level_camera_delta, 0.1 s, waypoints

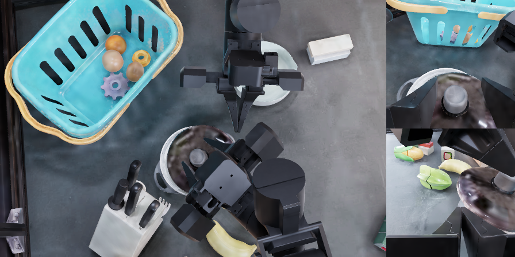R 77 680 166, -3 44 -90, -100 -1 3, 0. L 14 652 111, -57 52 64, 67 -15 72, 44. Camera 764, 1 97 23, 100 -1 0

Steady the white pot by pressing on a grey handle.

R499502499499499499500 L500502500500500500499
